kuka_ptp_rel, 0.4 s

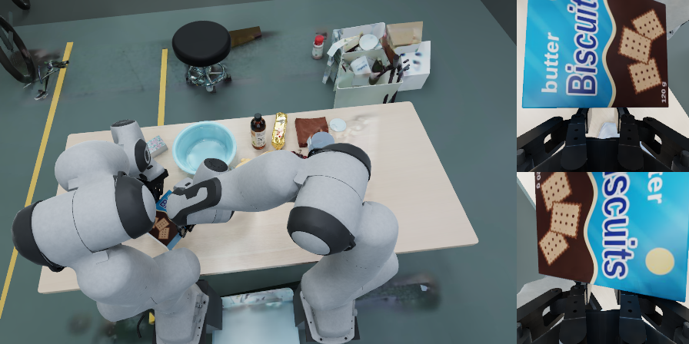R joints 22 8 39 -141 52 153 -82, 209 222 139, -27 42 -87, 71 -52 -47, 28. L joints 24 -6 -9 -150 4 118 91, 300 346 145, -43 -4 -90, -76 56 34, 28. Camera -154 -32 1176, 49 0 -87, -4 -100 -2

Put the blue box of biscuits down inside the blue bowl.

R: PTP_REL {A1 -0.19, A2 -0.07, A3 0.31, A4 -0.25, A5 0.96, A6 0.46, A7 -0.72}
R: GRIP(27.7)
L: PTP_REL {A1 0.05, A2 0.16, A3 0.03, A4 0.05, A5 0.00, A6 0.13, A7 -0.05}
